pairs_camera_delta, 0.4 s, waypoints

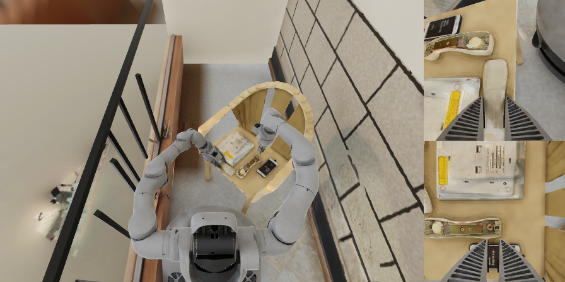R 309 65 1389, -1 54 84, 72 -58 38, 16. L 68 150 1441, 49 53 69, -63 76 -14, 34. Camera 1352, 1 -57 -82

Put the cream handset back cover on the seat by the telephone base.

R: position x=+0 y=+0 z=+0 grip=+1 | L: position x=+0 y=+0 z=+2 rotation rx=+0.0 ry=+0.0 rz=-0.1 grip=-5
